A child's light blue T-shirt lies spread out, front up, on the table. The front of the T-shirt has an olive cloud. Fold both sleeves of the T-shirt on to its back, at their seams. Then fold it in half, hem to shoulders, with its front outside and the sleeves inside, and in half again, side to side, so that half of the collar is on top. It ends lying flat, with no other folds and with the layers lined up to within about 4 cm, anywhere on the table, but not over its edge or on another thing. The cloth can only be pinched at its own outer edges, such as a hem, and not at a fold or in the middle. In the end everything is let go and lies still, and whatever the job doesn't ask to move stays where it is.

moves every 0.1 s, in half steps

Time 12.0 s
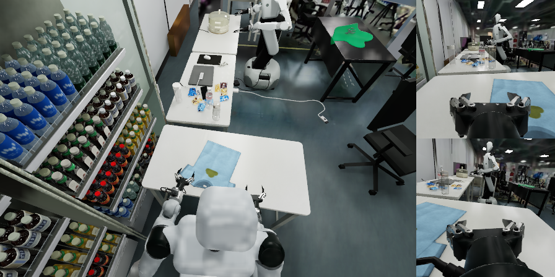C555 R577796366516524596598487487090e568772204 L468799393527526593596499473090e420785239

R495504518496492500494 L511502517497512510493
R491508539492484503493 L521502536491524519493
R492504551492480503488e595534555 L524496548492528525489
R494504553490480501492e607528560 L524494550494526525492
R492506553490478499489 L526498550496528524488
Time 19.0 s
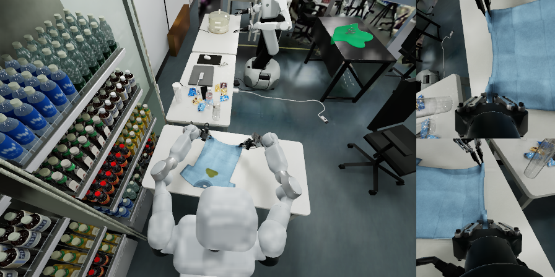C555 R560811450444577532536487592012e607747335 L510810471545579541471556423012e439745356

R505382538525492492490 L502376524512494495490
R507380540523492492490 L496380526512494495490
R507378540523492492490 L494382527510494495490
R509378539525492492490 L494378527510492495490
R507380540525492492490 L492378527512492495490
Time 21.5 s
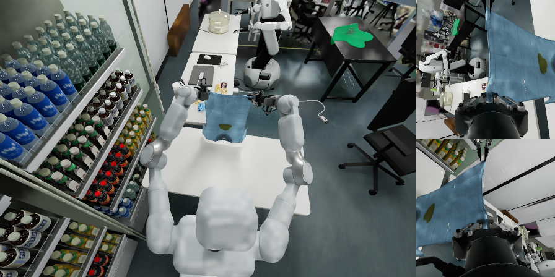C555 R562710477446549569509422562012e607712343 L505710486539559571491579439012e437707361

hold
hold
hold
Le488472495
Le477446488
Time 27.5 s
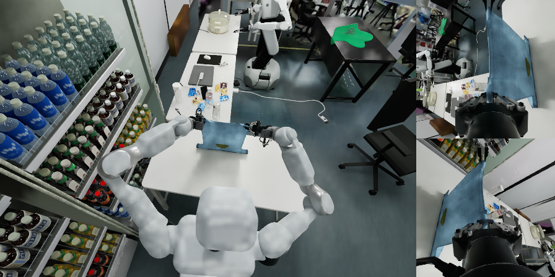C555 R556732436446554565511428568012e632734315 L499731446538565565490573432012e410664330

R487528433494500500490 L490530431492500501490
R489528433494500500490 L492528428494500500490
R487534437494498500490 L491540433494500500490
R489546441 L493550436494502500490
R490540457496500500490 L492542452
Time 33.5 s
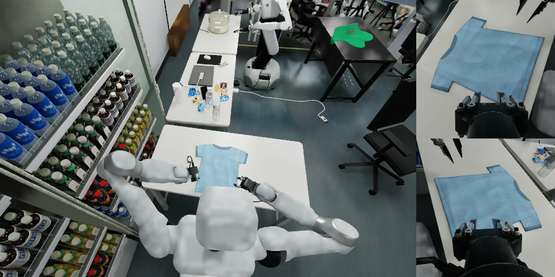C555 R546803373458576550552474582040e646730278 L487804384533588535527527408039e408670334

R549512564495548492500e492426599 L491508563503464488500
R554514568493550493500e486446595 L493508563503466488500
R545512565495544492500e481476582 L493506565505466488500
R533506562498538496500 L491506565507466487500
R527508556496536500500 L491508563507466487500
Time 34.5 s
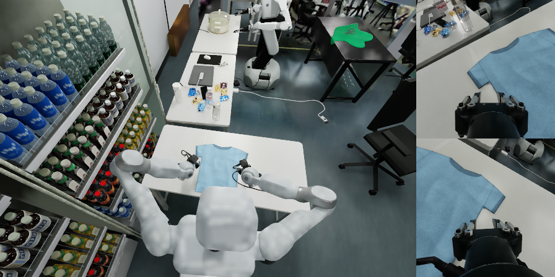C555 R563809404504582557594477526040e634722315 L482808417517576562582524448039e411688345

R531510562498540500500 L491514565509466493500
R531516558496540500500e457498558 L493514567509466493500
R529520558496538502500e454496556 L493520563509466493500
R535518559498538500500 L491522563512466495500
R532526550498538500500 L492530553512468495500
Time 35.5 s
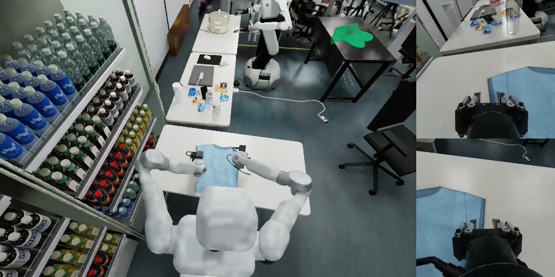C555 R573819423530585544595480476040e616727335 L479818439490565575598521495039e427708358

R507514509500510498500 L499516510504490500500
R509512507500510500500 L497514510502492500500
R508514503498510500500 L499512508502492500500
R506516504498510500500 L495512510504492500500
R502514506500508502500 L499512508504492500500
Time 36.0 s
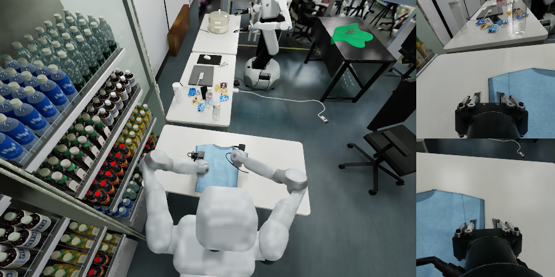C555 R574822425533585541593479469040e612728338 L479822441485563576598520502039e431712359

R504508502e493490509 L496508504
R502504500e495486506
R502498502
hold
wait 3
R500502494500502500494 L503504492500500500494
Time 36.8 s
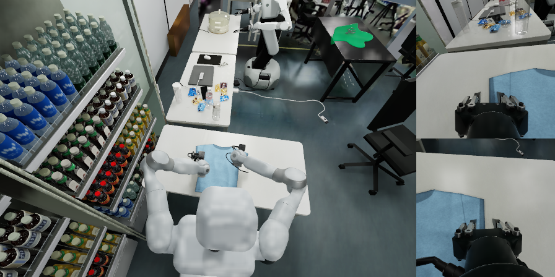C555 R575823425533585541592480467040e612727339 L479822441484563576598520504039e432714360

R497506488500504500494 L505508484500498500494
R497514488500502500488 L505516486498500500488
R497522492498500500491 L504520494498502500491
R500520496498500498488e493496507 L500516498500500500488
R502514498500500498492e493490507 L500512500500500500492
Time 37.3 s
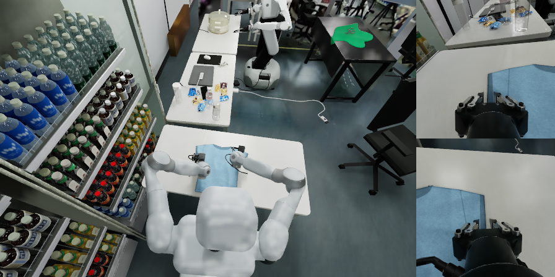C555 R574826424534585540592480466024e611727339 L479826439483563576598520505023e433716360

R502508500500498500475 L500510500500502502475
R502506500500500500478 L498506500500502502479
R502504500500500500488 L502506498500502500488
R502502498500500500490 L502504498500500500488e494510498
R498486498506498496490 L506488498506502504488
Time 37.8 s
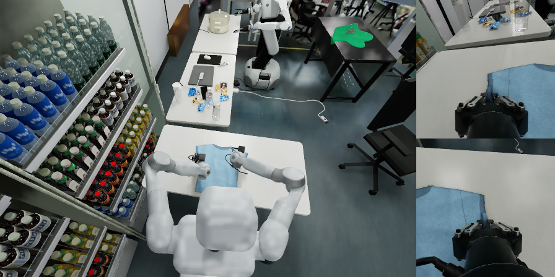C555 R574826424534585541592480466012e610726340 L479826439483562577598521505013e434717360

R494470500509496491490 L508470497511504507490
R492476499505496494490 L512462497515506509490
R496490500 L512462499515506509490
Re495482506 L526458494515512513490
Re493478509 L540446493518518519490
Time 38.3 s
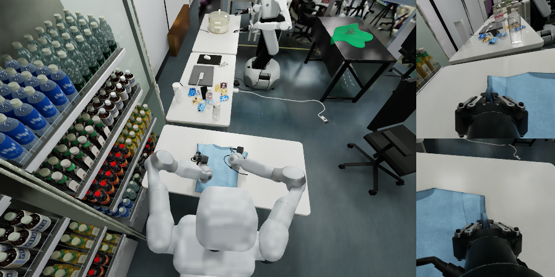C555 R573823424536582544592478467012e610724340 L482817439482551584596528504013e437715361

L534464493511514513490e514492503
L536480493507514513490e514502503
L544484492505516518490
L559496489504518520490
L555506492501516518490
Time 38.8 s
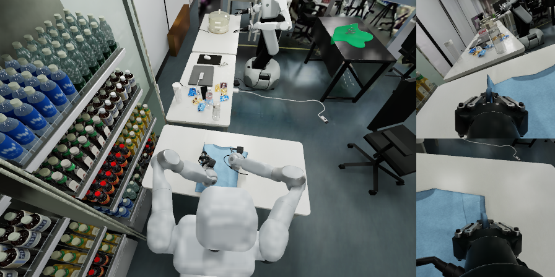C555 R574823424536582544592478467012e609722341 L495811437488542590590543492013e445714362

Re493480507 L538512495501510512490e520526502
Re493478507 L524512496501504508490e504532500
L520520496500500502514
L526522498500500500508
L536526495500502500526
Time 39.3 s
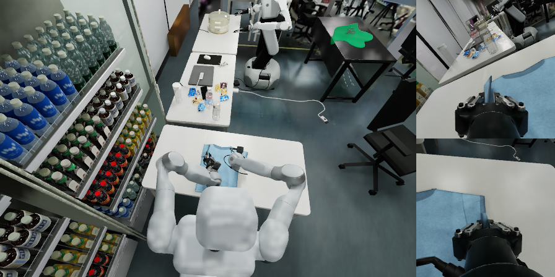C555 R574823424536582545592478467012e609720341 L503816436489542590588547489023e450720363

L538528495500500500520e516548497
L534528495500500500514e510554495
Re493484507 L532528495
Re493482507 L524492496497502486500
L520460498494506472500
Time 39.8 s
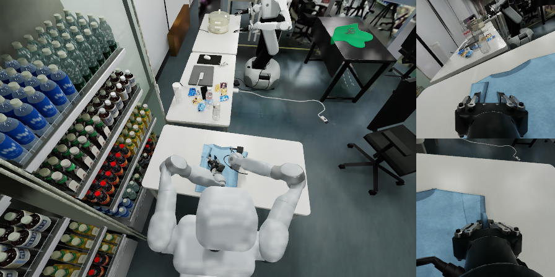C555 R573823424536582545592478467012e608718342 L511819434493544590590541487039e450727362

R498492500504500498490 L496432504494506470500e407466493
R496482500507498493490 L484426503494504474500e401464488
R492478501509496493490 L482432501494504478500
R480468504509490491490 L472456480487510487500
R468458505509486487490 L455480460479516494500
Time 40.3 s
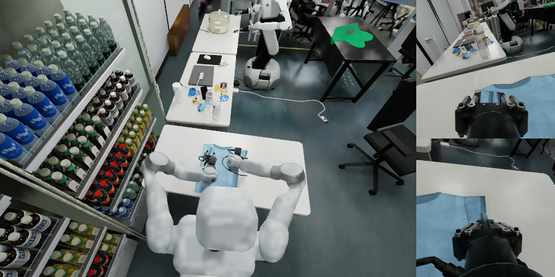C555 R571817425539576552592475469012e607716343 L506806433507552585595523478039e429717358

R466460505509488489490e473466516 L452492458482514495500
R462472507505486490490e467468519 L452492454480516498500
R460480507503484488490 L453494446474520500500
R464486507501486490490 L457488461482514499500
R466500505499488490490 L462488457482516499500
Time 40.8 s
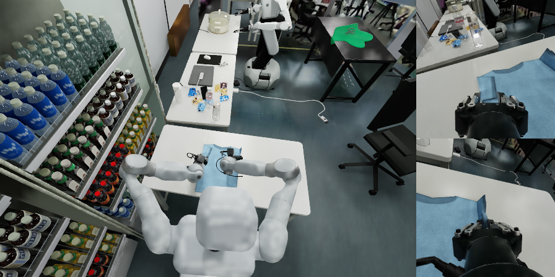C555 R561812426538571559592468479012e600712347 L495804421520566572591515461039e408706348

R463506509497488488490 L459494443474520502500
R470508504497492492490e461486517 L461490465482512501500
R484510503498496496490e471486512 L469488462482514501500
R489510507 L463494443474522504500
R492506505 L467490469484512503500
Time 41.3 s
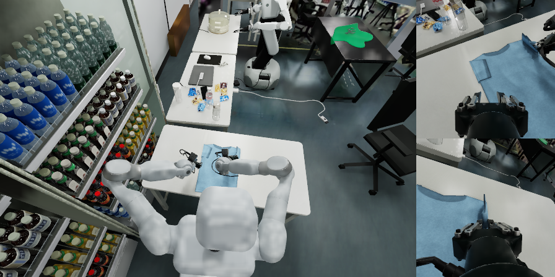C555 R554813428538570560592463485012e592712350 L487803410528580554583508445039e396698337

R488516501500500498514 L473488470484514505500
R480522504500500498509 L472492446475522508500
R470530504500500500527 L464484447475524508500
R470530506500500500521 L468484446475524510500e506430477
R468528507500500500515 L479490470487514507500e522430494
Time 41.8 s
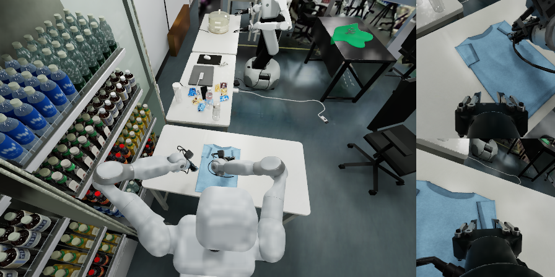C555 R547819428538570560592463485038e587715352 L482800397531590530571500429039e393689330

R468524507 L486492497
R478492506501498514500 L492502499
R486464505502496526500 L498502498e522464504
R498460506504498520500 Le531454508
R502468500501498512500 L494500500
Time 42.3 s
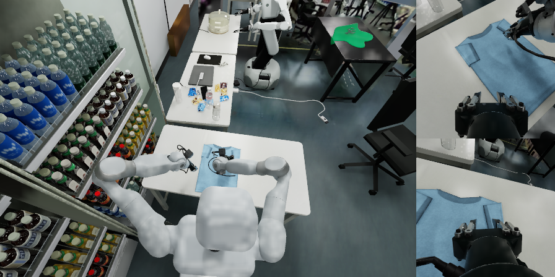C555 R543816429528574562596475487040e591714351 L480800397530591530570501428039e398680331

R506472496501498510500 L496502498
R512466501501498510500e543484483 Le528462504
R506474500501498510500e535488483 Le539452507
R504480500501498508500
R504482500500498506500
